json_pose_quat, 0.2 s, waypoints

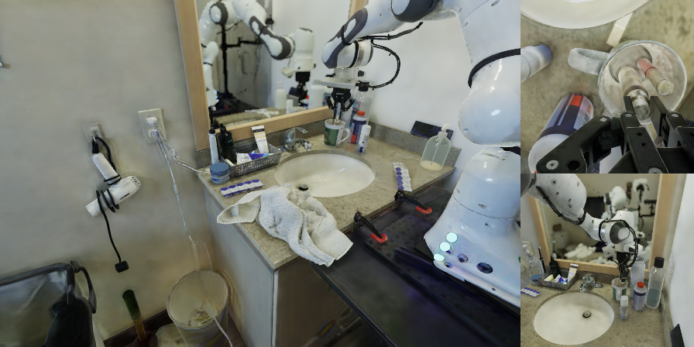R 653 -288 134, -1 -1 -100, 91 42 -1, 21. Camera -104 622 498, 72 -46 -51, -54 -84 0
{"arm": {"position": [0.653, -0.288, 0.134], "rotation": [0.001, -0.539, -0.842, 0.006], "gripper": 0.021}}

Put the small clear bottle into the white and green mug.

{"arm": {"position": [0.651, -0.287, 0.138], "rotation": [0.001, -0.537, -0.843, 0.006], "gripper": 0.000}}
